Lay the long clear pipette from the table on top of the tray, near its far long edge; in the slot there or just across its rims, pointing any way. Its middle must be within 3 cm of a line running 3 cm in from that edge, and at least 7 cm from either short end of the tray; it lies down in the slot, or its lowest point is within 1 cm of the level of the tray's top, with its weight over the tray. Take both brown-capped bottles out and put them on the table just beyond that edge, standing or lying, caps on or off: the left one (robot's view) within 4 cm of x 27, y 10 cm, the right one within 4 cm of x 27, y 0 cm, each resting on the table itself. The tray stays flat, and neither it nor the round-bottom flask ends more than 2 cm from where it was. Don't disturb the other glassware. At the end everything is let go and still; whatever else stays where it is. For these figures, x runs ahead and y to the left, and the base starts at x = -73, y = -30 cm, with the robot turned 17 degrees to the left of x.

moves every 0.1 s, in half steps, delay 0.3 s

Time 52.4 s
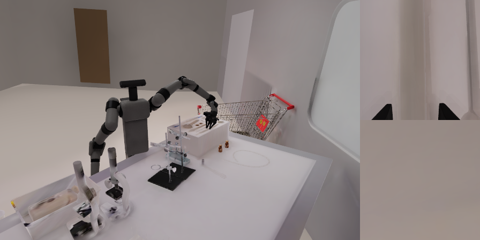C520 R349802566504582443434459437089e347690640 L553677681465586462426500567027e501589700

L522430509505492494516
L542410515512482486516
L550408517514480482521
L541422521514482487514
L528448516511488492512
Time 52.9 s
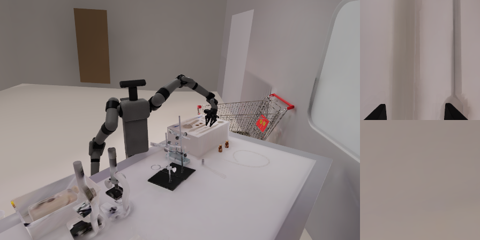C520 R349802566504582443434459437089e347690640 L557668684470589464421498561042e498585701

L520462506506494492506
L507480499
L503488495
L503490495
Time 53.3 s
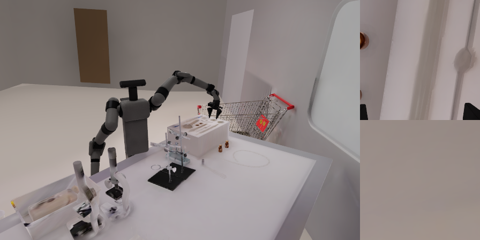C520 R349802566504582443434459437089e347690640 L563657688480593469415499552059e493579702

L503492495
L503492495
L503492495
L503492495
L502494496
L499496497
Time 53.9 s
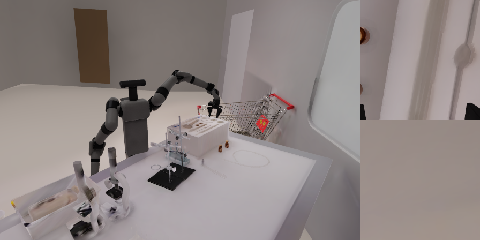C520 R349802566504582443434459437089e347690640 L563656688481593470415499552059e492579702

hold
hold
hold
hold
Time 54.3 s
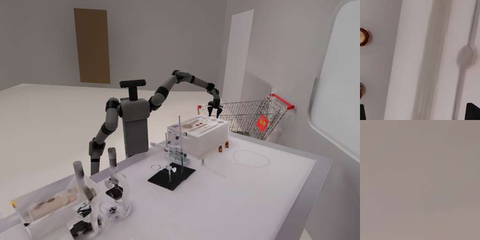C520 R349802566504582443434459437089e347690640 L563656688481593469415500553059e492579703

hold
hold
hold
hold
